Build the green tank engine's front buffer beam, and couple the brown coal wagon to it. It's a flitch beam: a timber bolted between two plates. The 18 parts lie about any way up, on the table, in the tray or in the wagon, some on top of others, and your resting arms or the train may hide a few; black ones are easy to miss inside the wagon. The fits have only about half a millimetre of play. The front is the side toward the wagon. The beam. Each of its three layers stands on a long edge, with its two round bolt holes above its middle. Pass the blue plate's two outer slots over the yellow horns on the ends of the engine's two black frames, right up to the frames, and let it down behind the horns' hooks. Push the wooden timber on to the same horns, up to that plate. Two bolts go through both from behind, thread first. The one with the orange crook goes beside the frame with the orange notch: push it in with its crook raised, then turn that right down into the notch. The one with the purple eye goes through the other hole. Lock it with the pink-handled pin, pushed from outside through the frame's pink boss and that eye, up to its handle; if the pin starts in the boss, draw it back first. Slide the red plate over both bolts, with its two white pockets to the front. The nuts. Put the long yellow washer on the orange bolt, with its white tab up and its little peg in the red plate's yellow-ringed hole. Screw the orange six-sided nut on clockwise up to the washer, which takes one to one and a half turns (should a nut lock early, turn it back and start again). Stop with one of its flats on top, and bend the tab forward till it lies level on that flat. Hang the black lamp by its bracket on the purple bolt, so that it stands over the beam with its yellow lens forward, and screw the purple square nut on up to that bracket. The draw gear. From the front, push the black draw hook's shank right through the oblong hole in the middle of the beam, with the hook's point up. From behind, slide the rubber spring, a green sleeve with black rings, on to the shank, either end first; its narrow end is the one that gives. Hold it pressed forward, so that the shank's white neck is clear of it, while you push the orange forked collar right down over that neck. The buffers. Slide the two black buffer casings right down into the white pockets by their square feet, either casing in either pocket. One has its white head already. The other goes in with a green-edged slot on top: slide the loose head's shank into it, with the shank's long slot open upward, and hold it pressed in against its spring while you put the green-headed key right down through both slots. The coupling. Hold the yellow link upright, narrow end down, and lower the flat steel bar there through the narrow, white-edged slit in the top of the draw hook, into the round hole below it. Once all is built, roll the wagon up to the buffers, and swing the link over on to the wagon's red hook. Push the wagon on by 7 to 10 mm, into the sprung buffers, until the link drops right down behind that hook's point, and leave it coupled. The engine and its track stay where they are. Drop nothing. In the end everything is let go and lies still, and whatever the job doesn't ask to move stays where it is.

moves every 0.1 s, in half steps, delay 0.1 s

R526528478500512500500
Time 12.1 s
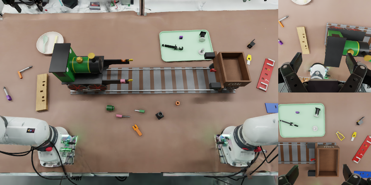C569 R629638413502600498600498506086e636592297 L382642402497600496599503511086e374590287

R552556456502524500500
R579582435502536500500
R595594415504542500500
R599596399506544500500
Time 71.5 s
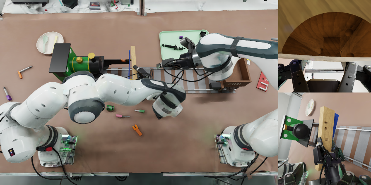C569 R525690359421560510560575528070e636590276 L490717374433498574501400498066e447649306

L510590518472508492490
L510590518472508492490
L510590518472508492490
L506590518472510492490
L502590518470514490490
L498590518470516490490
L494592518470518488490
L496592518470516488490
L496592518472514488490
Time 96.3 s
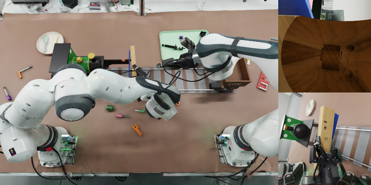C569 R525690359421560510560575528070e636590276 L490717375444506583492400502068e442636307

L468572510476512500490
L464570510476510500490
L462568510476510500490
L500500500500500500490
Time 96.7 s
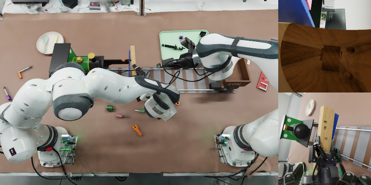C569 R525690359421560510560575528070e636590276 L490716375446507584491400503068e441634307

hold
hold
hold
hold
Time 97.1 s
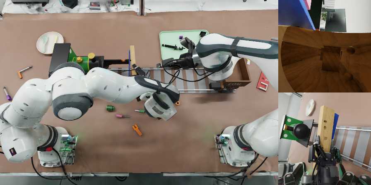C569 R525690359421560510560575528070e636590276 L490716375445507583491400503068e441634307

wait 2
L502508498496504500490
L500514500492508500490
L500516500490508502490
L500524500486512502490
L500530500484514502490
L500532502482516502490
L500538502478518502490
L498546502474520504490
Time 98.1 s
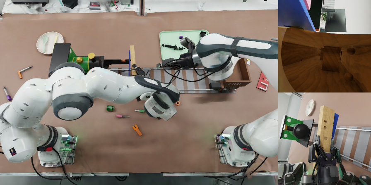C569 R525690359421560510560575528070e636590276 L490716375445508583491400503067e440634307

L498548502474520504490
L492550502476520504490
L484552502478518502490
L482554500478516502490
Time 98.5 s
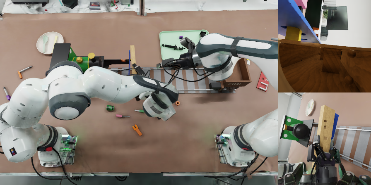C569 R525690359421560510560575528070e636590276 L491716375448509585491401506067e439632307

L474554500478514504490
L468554500480512504490
L464554500480512504490
L458554500480510504490
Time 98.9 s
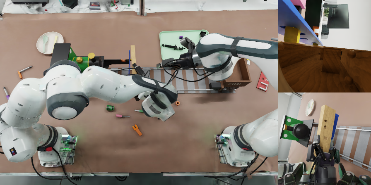C569 R525690359421560510560575528070e636590276 L491715375450511586491401507068e438630306

L452554500482510504490
L446554500482508504490
L500500500500500500490
hold
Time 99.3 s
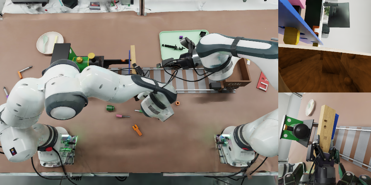C569 R525690359421560510560575528070e636590276 L491715375451511587490401507068e438629306

hold
hold
hold
hold
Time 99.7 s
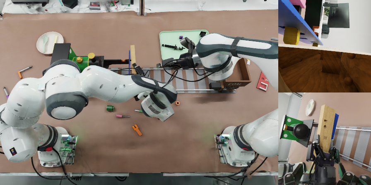C569 R525690359421560510560575528070e636590276 L491715376451511586490401507068e438630306

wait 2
L500508498496506502490
L500516498492508502490
L500524498490512504490
L500532498486516504490
L500540498484520506490
L498548498480522506490
L496550504480522506490
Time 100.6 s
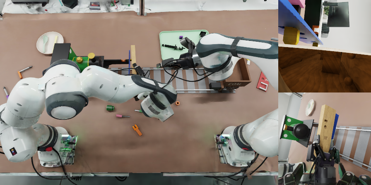C569 R525690359421560510560575528070e636590276 L491716376452510587492401507067e438629307

L492554508478520504490
L488554502478518504490
L486552494480514502490
L478538492486510502460
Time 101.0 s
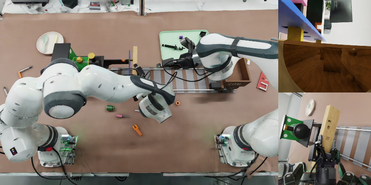C569 R525690359421560510560575528070e636590276 L492718376456513589494401511067e437628307

L472512490494506502460
L464504492496504502460
L456502494
L448500498
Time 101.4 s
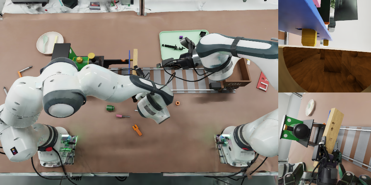C569 R525690359421560510560575528070e636590276 L493722375459517590494401516066e436628308

L440498497
L434498499
L428498499
L424498501
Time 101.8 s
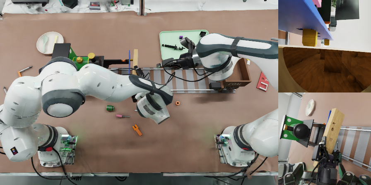C569 R525690359421560510560575528070e636590276 L493723375460518590494402517066e436627308

L418496501
L410496503
L406496503
L500500500500500500490
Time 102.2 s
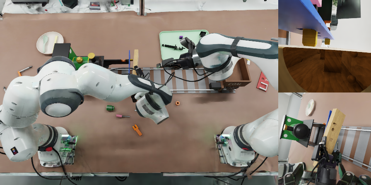C569 R525690359421560510560575528070e636590276 L493723375462520590493402519066e435626308

hold
hold
hold
hold
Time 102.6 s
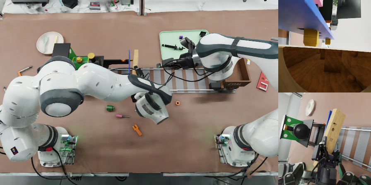C569 R525690359421560510560575528070e636590276 L493723375461520590493402519066e435626308

L500496500
L500496500
L500496500
L498494504502498502490
L496494508506496502490
L494492508506496502490
L494492506504496502490
